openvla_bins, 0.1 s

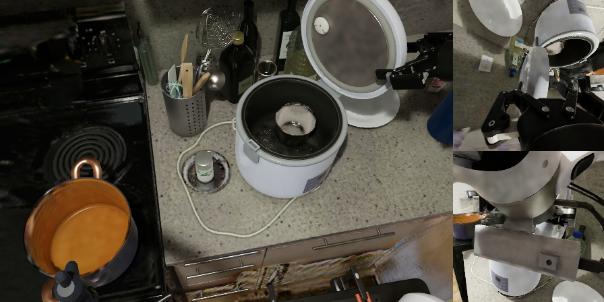R 329 -182 813, -61 -17 78, -65 67 -36, 87. Camera 973, 0 -52 -86

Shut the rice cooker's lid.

119 133 126 136 129 116 253
